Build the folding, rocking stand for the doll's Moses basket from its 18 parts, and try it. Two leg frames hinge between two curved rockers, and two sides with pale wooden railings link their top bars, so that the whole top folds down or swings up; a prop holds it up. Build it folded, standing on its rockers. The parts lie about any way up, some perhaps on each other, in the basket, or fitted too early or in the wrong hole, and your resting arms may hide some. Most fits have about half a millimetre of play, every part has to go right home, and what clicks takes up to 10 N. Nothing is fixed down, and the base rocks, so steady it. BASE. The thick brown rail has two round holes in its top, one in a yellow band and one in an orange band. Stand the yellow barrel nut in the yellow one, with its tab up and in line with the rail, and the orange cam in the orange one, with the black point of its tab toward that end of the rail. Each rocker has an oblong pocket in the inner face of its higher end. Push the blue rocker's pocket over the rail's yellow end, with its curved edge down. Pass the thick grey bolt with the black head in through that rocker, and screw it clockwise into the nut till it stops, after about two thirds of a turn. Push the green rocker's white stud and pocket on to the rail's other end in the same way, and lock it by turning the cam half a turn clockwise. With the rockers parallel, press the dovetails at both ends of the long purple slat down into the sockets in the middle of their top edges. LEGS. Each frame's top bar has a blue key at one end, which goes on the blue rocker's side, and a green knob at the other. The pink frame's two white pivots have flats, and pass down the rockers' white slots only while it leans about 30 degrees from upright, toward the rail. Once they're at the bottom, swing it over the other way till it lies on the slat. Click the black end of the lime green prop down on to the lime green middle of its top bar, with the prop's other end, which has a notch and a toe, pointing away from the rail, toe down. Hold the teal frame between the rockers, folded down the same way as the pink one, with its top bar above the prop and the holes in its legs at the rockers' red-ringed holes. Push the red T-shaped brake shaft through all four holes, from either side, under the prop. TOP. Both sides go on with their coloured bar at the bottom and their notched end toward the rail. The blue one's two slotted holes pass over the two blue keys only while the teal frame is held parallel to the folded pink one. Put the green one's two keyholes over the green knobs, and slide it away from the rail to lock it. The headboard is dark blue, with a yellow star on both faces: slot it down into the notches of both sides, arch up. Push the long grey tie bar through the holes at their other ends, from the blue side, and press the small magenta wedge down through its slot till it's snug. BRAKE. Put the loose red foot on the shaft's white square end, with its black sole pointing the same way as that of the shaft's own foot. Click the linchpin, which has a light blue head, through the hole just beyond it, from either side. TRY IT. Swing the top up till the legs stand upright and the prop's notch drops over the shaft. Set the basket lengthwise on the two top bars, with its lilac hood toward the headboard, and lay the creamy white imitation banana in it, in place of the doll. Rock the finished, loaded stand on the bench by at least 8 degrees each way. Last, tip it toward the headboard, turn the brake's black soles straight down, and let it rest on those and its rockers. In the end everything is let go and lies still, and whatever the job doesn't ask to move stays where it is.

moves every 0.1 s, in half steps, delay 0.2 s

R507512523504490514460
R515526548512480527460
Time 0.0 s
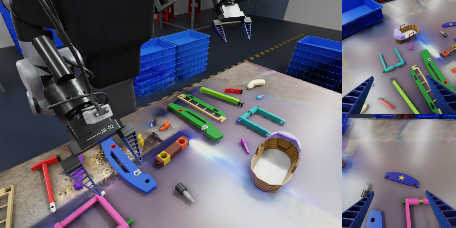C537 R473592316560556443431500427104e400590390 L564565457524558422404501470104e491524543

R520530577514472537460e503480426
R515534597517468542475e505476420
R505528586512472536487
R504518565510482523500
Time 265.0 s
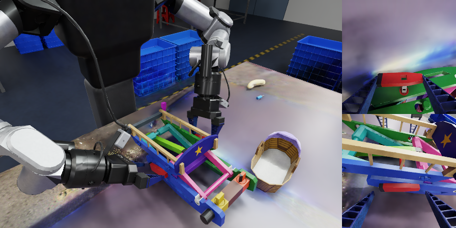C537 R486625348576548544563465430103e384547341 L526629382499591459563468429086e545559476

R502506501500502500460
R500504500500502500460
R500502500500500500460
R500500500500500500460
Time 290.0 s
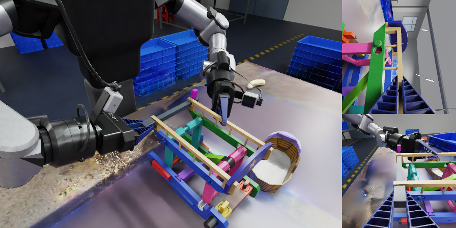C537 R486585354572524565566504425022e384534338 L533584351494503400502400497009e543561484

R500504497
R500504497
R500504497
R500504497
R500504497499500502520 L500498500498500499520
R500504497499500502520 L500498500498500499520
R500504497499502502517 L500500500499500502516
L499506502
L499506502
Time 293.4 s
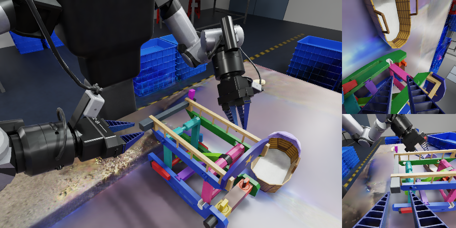C537 R478583348572525565566504425041e381532338 L550599361521573435546434440028e528577465

L538526494548472520500
L532524498542474518500
L527522498537478514500
L518516499525484510500
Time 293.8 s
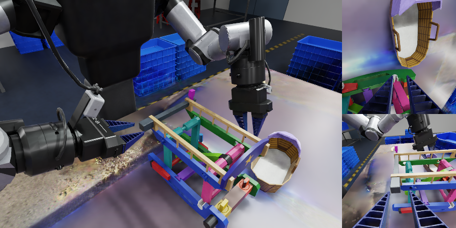C537 R478583348572525565566504425041e381532338 L559606360517595473569469435028e532562441

L513510500518490507500e501446460
L507506501510496503500e505466481
L507498501
hold
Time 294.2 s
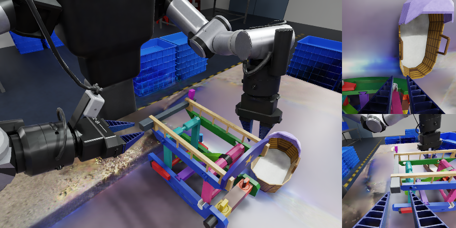C537 R478583348572525565566504425041e381532338 L561609360513598488575482437028e532552431

hold
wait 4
L503524497
L507548495
L505564497
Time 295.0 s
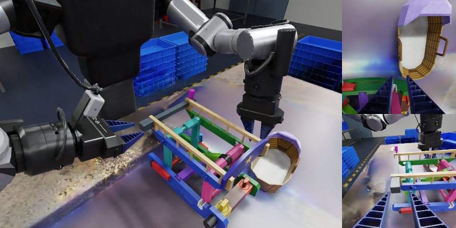C537 R478583348572525565566504425041e381532338 L562610360514598488576482437028e532550430

L506568499500500500500
L503558500
L502548501
L500530500
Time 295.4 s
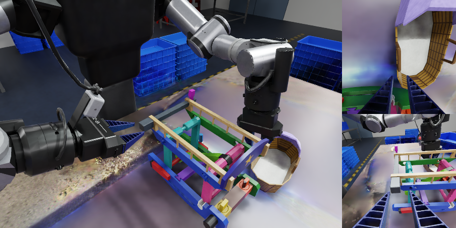C537 R478583348572525565566504425041e381532338 L564621358514598487576481437028e530552429

L500516500
L500506497500500500472
L498504499500500500472
L496500499500502500484
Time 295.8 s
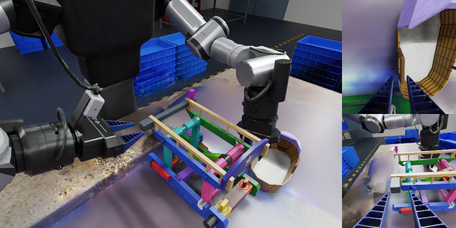C537 R478583348572525565566504425041e381532338 L564626358514598488576482438016e529552428

L496500499
hold
hold
hold
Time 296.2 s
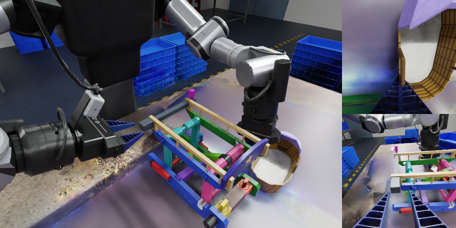C537 R478583348572525565566504425041e381532338 L564625358514598487576481438003e529552428

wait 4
L500478500
L501456498
L524438514
L542434531497502500497
L552418550498512499497
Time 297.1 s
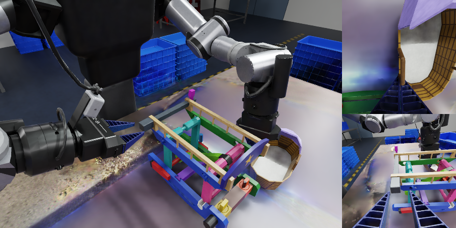C537 R478583348572525565566504425041e381532338 L564621359513598488575482437003e530551429

L551402558500522500497
L545384556498532499498
L534378553498540499498
L517378542497548497498
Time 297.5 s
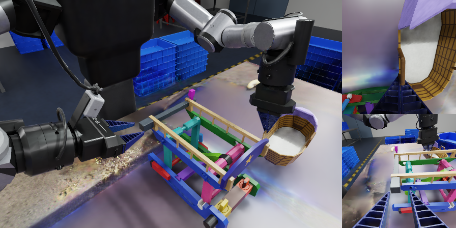C537 R478583348572525565566504425041e381532338 L573603370511599487567483428003e539547437

L507382539497552497498e541428541
L488390531498558499498e541412545
L483396530501562496498
L465412515500564497498
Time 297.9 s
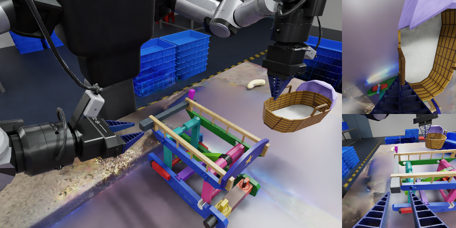C537 R478583348572525565566504425041e381532338 L574577380504598482531482407003e548533445

L457420509500562497498
L443438498500562497498
L433446490500562497498
L416464476501564498498
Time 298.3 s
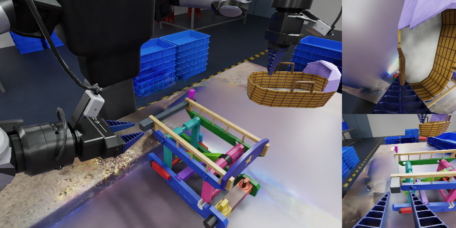C537 R478583348572525565566504425041e381532338 L566563382497598482490481402003e550520448

L408476467500564497498
L391502454498558499498
L386518444500552500498
L389538437500540500498e465500444
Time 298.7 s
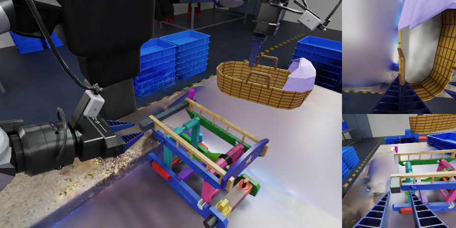C537 R478583348572525565566504425041e381532338 L549557377490598485448482417003e547513443

L399550434500528500498e463500447
L431550452501516498498
L449542462500506500498
L481520479
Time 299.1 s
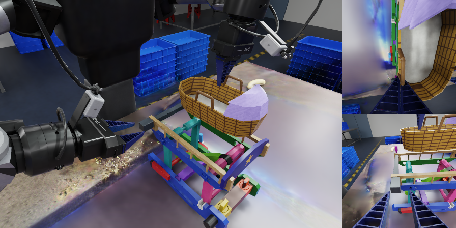C537 R478583348572525565566504425041e381532338 L525567363486598488426482435003e540515432

L494508495
hold
hold
hold
